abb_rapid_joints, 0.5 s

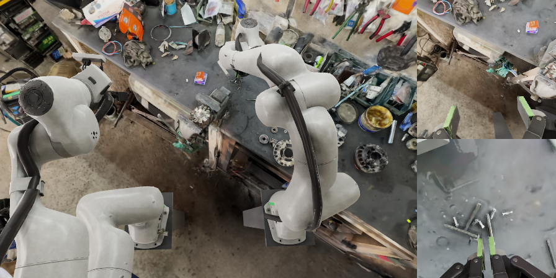R joints 23 42 -11 -93 10 134 -115, 669 -140 43, 0 0 -100, 83 56 0, 10. L joints 5 -63 5 -160 0 127 11, 354 354 401, 50 -1 -87, -2 -100 0, 87. Camera -45 32 1088, 33 0 -94, -3 -100 -1
T_ROB_R: MoveAbsJ [23.0,41.7,-10.7,-93.3,10.2,133.9,-115.3], vmax, fine, tool0;
T_ROB_R: g_MoveTo 10.3;
T_ROB_L: MoveAbsJ [5.0,-62.8,5.1,-160.1,-0.2,127.0,10.9], vmax, fine, tool0;
T_ROB_L: g_MoveTo 87.4;

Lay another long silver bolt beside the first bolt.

T_ROB_R: MoveAbsJ [22.2,43.4,-9.9,-90.1,9.4,132.6,-117.7], vmax, fine, tool0;
T_ROB_R: g_MoveTo 10.1;
